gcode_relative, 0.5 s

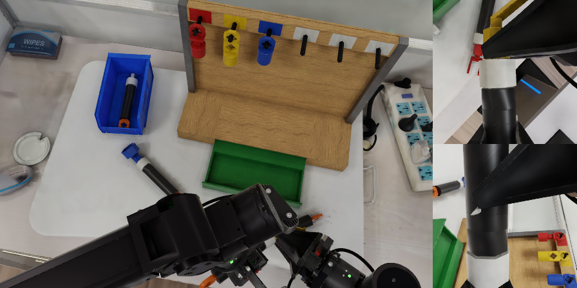R 257 -72 191, 45 88 -16, 24 5 97, 19. L 212 -25 205, 10 -32 -94, -65 -74 18, 24. Camera 120 1 817, 40 8 -91, 19 -98 0

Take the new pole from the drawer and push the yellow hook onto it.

T1 G91 G1 X10.7 Y-10.0 Z-0.3 A-1.4 B-1.3 C-0.1 S0.0
T2 G91 G1 X0.0 Y0.1 Z-0.3 A0.0 B0.0 C0.0 S0.0
